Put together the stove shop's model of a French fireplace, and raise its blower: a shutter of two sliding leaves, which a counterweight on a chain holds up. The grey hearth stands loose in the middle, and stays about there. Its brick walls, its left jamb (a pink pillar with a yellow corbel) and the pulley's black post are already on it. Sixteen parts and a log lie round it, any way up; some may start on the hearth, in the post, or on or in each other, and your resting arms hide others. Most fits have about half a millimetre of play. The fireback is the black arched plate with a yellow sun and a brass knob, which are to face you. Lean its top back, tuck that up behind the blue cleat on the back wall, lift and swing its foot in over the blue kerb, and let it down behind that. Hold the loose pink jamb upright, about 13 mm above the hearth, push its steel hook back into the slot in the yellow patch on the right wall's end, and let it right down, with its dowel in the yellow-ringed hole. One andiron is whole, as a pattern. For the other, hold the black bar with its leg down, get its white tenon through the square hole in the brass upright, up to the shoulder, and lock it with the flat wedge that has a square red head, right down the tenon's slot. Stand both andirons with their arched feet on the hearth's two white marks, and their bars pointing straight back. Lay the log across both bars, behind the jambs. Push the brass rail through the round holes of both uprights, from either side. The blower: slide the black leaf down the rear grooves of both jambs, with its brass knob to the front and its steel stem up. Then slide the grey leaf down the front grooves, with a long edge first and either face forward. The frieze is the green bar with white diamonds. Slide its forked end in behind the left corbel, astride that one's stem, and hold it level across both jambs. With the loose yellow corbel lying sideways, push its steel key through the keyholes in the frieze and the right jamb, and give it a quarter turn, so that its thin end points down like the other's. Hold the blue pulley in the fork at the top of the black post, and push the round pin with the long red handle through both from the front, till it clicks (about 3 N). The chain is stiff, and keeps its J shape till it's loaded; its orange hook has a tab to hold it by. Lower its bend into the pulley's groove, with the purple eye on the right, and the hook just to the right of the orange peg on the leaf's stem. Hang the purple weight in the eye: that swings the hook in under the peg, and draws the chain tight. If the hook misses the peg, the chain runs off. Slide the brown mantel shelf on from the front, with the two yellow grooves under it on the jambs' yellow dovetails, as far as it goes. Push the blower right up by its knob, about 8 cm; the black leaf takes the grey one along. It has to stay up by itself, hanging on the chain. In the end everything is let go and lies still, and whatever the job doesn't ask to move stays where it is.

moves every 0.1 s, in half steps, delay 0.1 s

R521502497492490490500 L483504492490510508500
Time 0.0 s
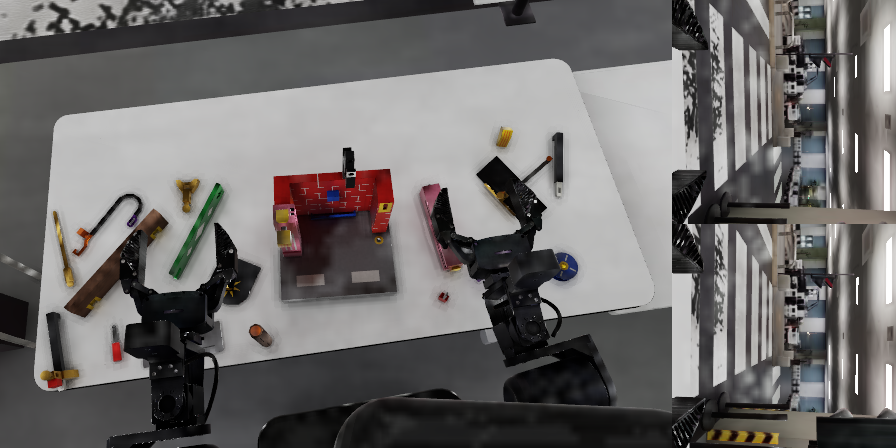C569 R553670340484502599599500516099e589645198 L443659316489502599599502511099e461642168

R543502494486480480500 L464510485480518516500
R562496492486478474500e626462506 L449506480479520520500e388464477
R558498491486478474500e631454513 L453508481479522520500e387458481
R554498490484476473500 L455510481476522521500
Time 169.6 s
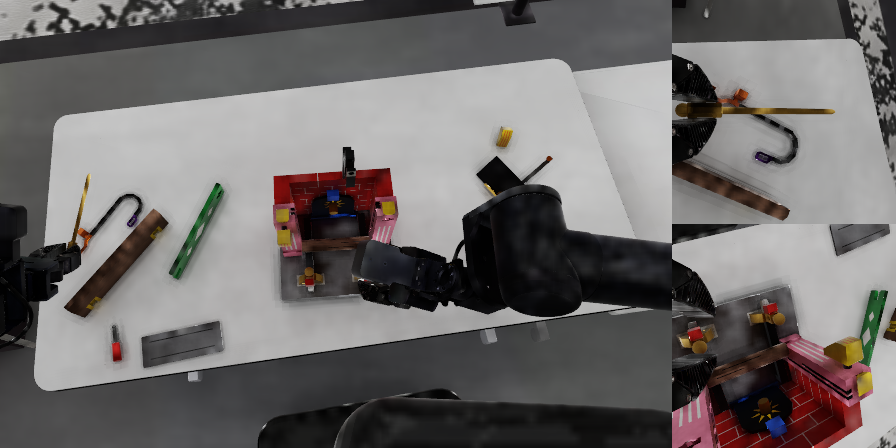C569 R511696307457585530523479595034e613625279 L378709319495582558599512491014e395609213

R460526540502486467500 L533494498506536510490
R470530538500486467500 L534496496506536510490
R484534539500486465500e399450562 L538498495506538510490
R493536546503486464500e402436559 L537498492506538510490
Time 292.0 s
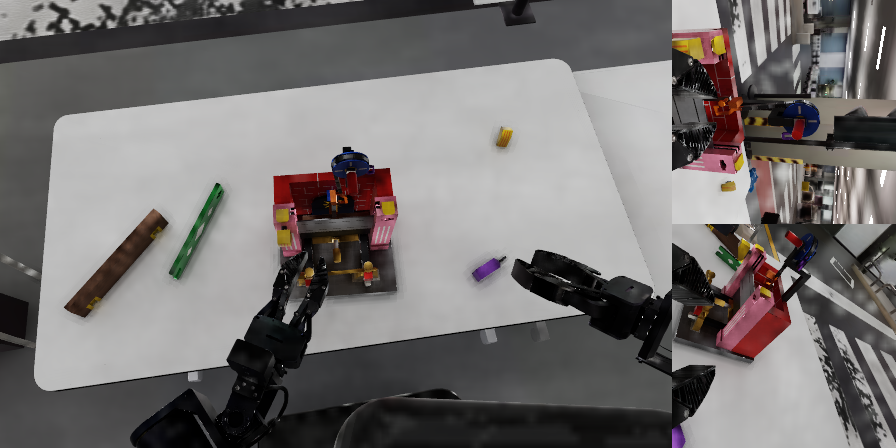C569 R570673304434549557574557536053e625619190 L490677306538511592592497462021e410631201

R516512510467514500500 L472482481493536511500
R515510514469514501500 L482488489498518508500
R513512513467516500500 L494492499
R511512513467516498494 L505498497
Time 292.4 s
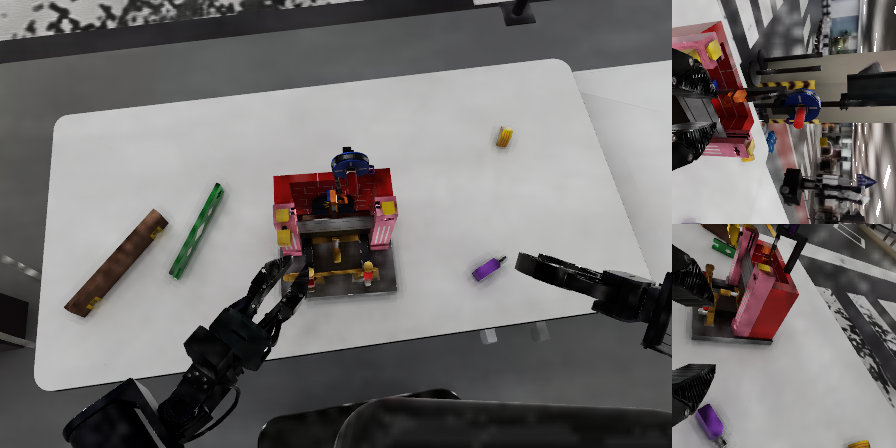C569 R573676306440562550576564512051e629622198 L485675303553517583584501446021e401619202

R509514513467516498494
R507518512467516500493
R507520512467516500500
R505522512467516498500
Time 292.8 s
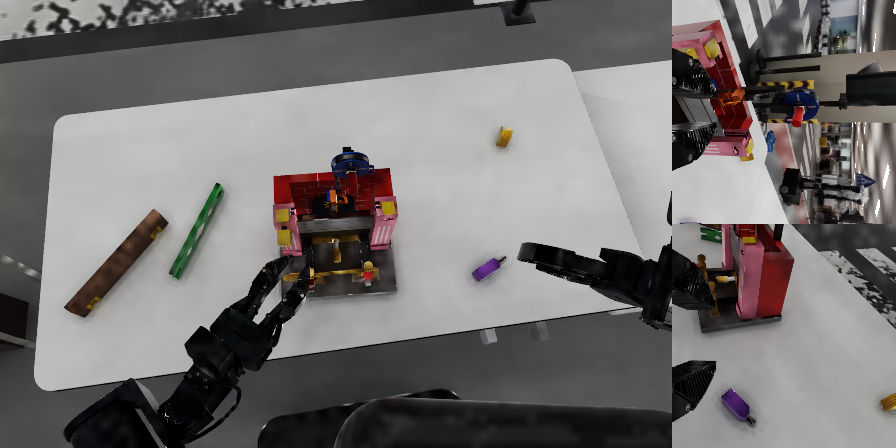C569 R575679308446574541576564486045e634622208 L486675303554517583584501446021e401619202

R505524512466516496500
R503530511466518496500
R501532513468518496500
R500536510466516494500
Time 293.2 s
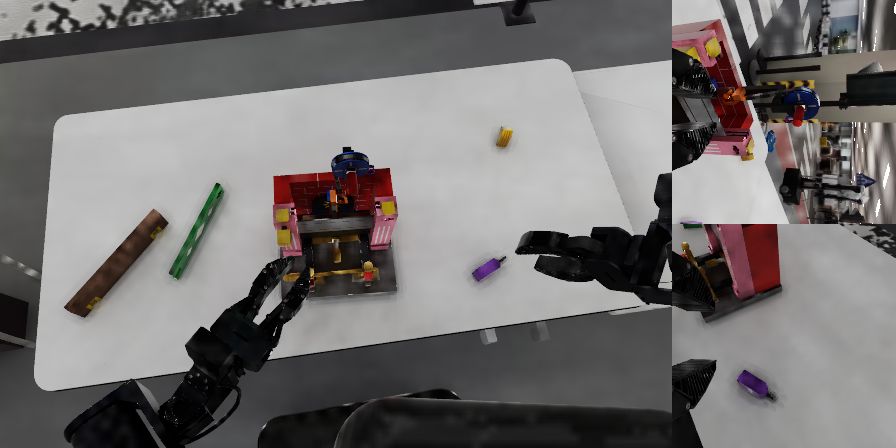C569 R576684310452583528574555461043e639620219 L486675303554517583584501445021e401619202

R501540513467518492500
R499546514469518493500e491518555
R495550513469518491500
R494556515470518489500
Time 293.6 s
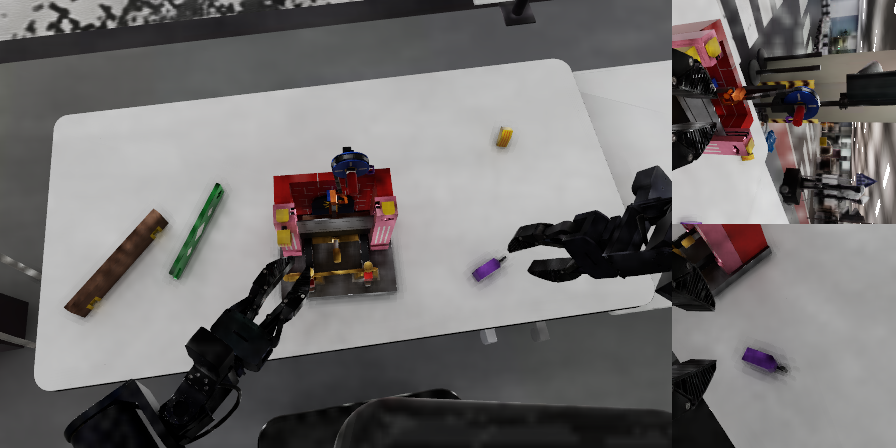C569 R577693312460591513569539439043e639621230 L486675303554517583584501445021e401619202

R490560514470518489500
R490562514474518488500
R489554512480516489500
R491546510484512490500e481510545
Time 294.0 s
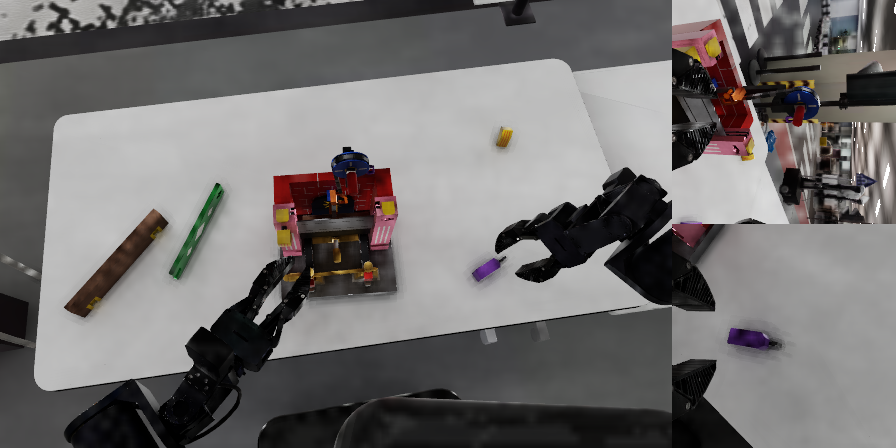C569 R576706314470595498563519424043e633628240 L486675303554517583584501445021e401619202

R494524507491506494500e500492535
R499520506493504494500
R499524504491506494500
R497524503491506496500
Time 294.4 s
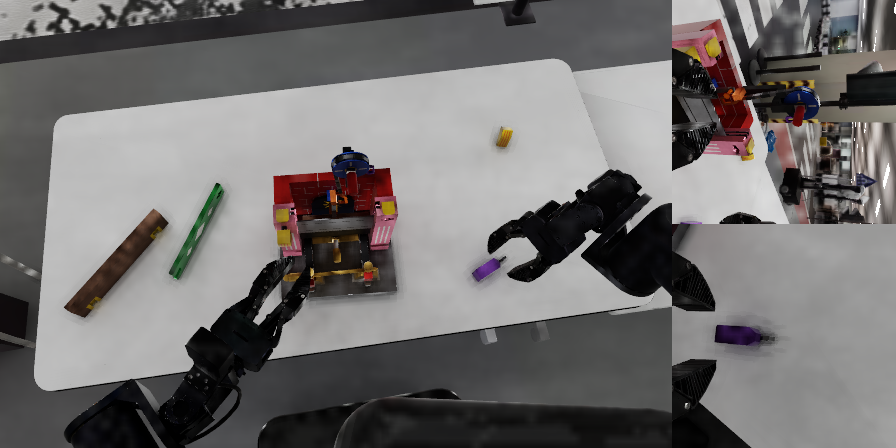C569 R575712315474596493559510420043e630629246 L486675303554517583584501445021e401619202

R499518506493506496500e498494526
R501516506495504497500e504488528
R503514503495502495500
R500516502495504495500
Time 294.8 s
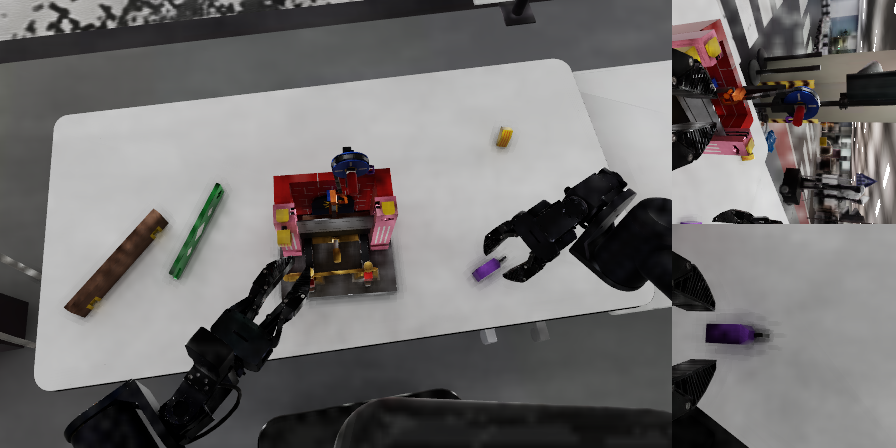C569 R575716316476596488556504418043e629630250 L486675303554517583584501445021e401619202

R497516503495504497500
R498512501e501490521
R501504502e508486516
R506500501
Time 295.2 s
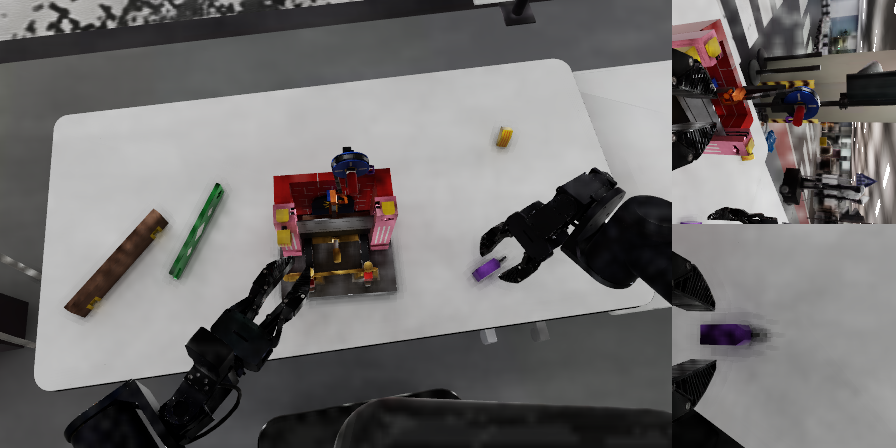C569 R575718316477596486555501416043e627630253 L486675303554517583584501445021e401619202

hold
hold
R496518499499502498500
R494532499
R491534496
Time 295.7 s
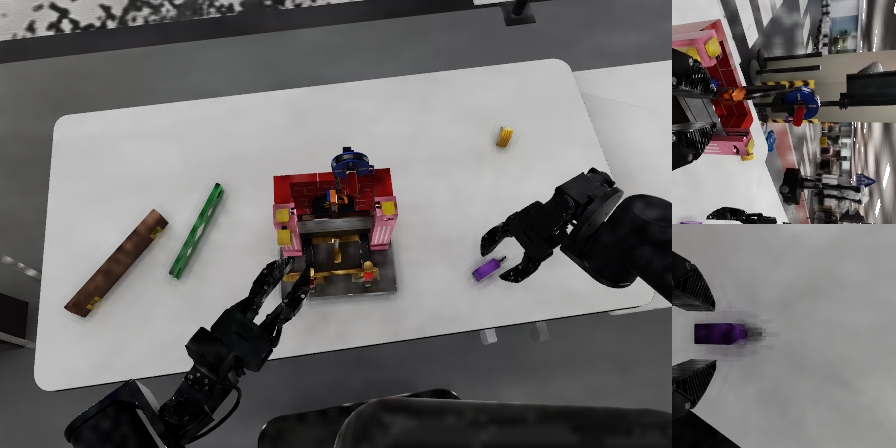C569 R575720316479597486554500416043e627630254 L486675303554517583584501445021e401619202

R496520499
R496516501
R496516501500502500500e502494511
R495518497e502494511
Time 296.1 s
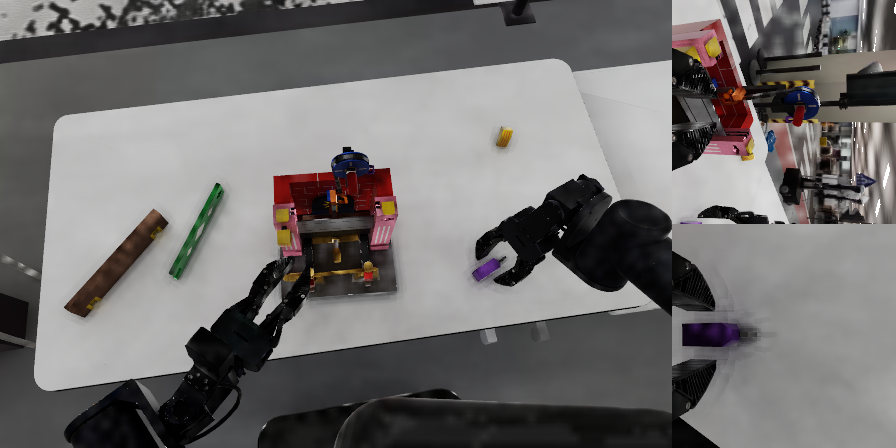C569 R573725316478597486554500416043e625632254 L486675303554517583584501445021e401619202

R500516498
R500510500
R498508500
R496512499
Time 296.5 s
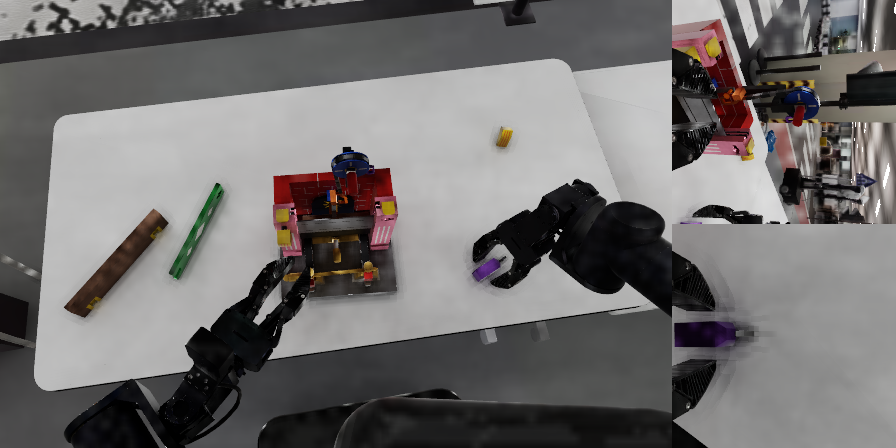C569 R573727316479597486553499415043e625631256 L486675303554517583584501445021e401619202

R496514499
R498508500500500500460
R500502502502500500460
R498500501502500500468
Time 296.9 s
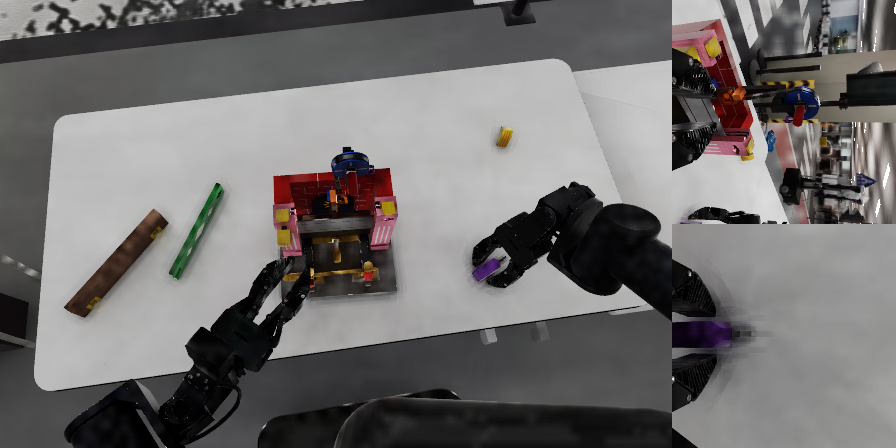C569 R573729316478597486553499415027e624632256 L486675303554517583584501445021e401619202

R500500498500498500479
R502500499500500500479
R502500500500500500479
hold
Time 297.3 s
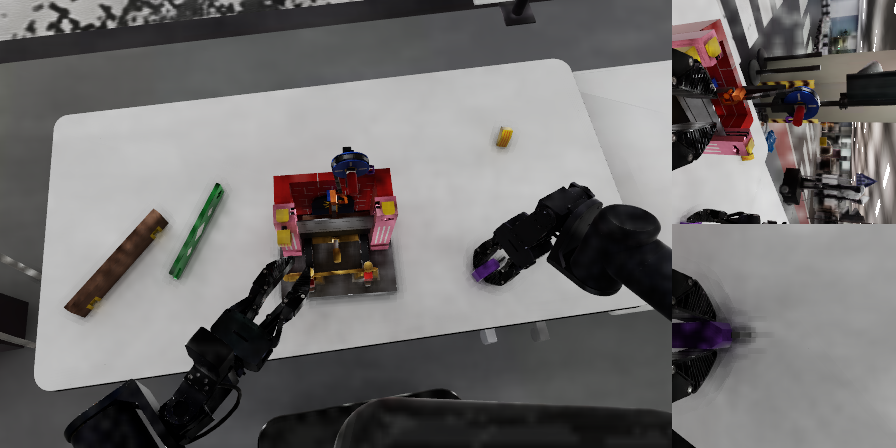C569 R572729316478597486553500415022e624632256 L486675303554517583584501445021e401619202

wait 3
R500482500
R500462500
R497444505510496494490
R497436505517492488490
R493452502522490485490
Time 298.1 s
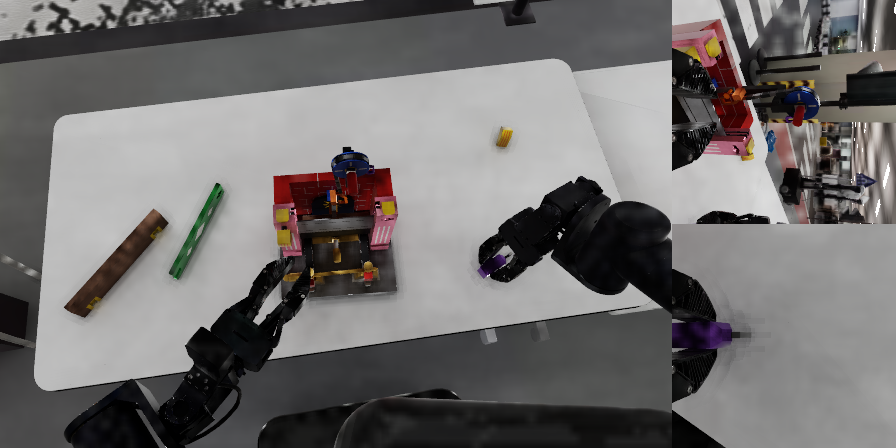C569 R574722316483598489554500416022e628629254 L486675303554517583584501445021e401619202

R494472501527488482490
R493484496527486480490e512490493
R489488493526486479490e507494496
R491490496526486477490
